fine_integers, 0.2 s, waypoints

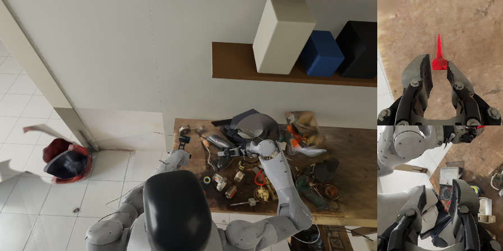R 433 -231 263, 15 85 -51, 50 -51 -70, 31. L 552 -49 23, 52 -15 -84, -26 -97 1, 20. Camera -89 -23 1294, 56 -3 -83, -2 -100 3
43327,-23136,26277,-20924,-4746,-4678,3087,55162,-4919,2301,29137,-3834,8482,1984

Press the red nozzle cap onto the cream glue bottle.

43172,-22082,25948,-21041,-4684,-4622,3010,53782,-5551,6975,27448,-4596,9457,0
